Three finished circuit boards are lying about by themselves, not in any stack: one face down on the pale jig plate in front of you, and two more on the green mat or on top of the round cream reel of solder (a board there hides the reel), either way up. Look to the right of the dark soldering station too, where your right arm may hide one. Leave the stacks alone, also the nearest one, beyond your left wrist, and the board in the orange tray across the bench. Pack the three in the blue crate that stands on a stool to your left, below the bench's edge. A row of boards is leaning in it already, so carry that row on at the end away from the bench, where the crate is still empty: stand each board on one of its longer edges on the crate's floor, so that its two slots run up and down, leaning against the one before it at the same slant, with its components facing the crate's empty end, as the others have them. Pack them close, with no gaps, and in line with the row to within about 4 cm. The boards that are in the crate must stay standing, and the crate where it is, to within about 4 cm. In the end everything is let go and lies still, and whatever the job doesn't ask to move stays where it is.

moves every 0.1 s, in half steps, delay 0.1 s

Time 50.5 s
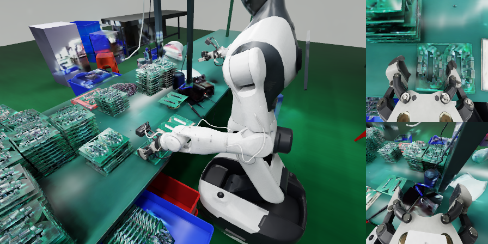C538 R527608581408529526527501596121e626632514 L449666406432562538552505585094e570622373

L497510504
L497510504
L496508502
L498508501
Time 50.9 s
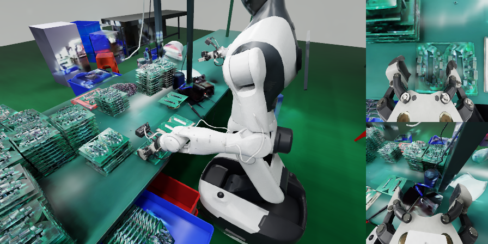C538 R527608581408529526527501596121e626632514 L448668406432563538553505585094e569622373

L498510501
L499512503
L499510503
L498510501
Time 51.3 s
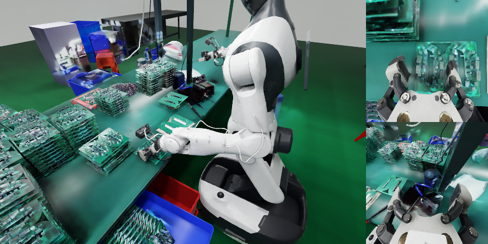C538 R527608581408529526527501596121e626632514 L448670406432563538553505585094e569623374

L498510501
L500512500
L498508501
L498510501
